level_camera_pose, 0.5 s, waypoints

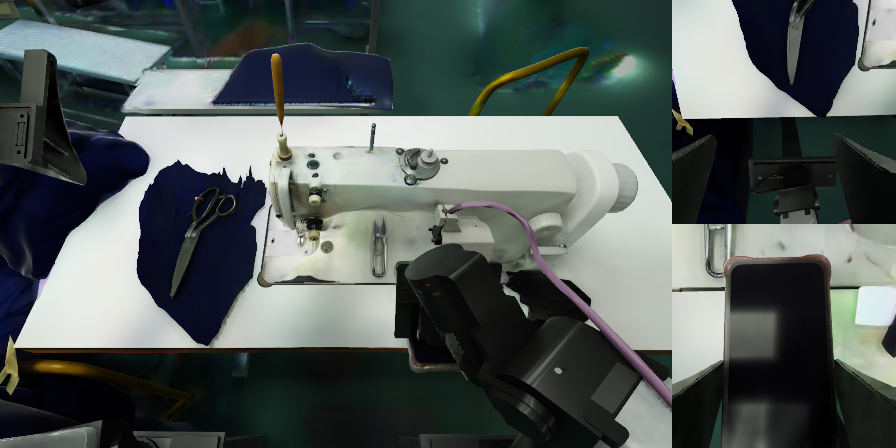R 136 479 150, 0 75 66, 100 1 0, 79. L -312 260 223, 2 90 43, 100 -2 0, 87. Camera 558, 0 86 52, 100 1 0
R534620287500575566600501500079 L422565306502590543600498500087

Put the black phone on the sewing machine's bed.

R536630293503551586600500496037
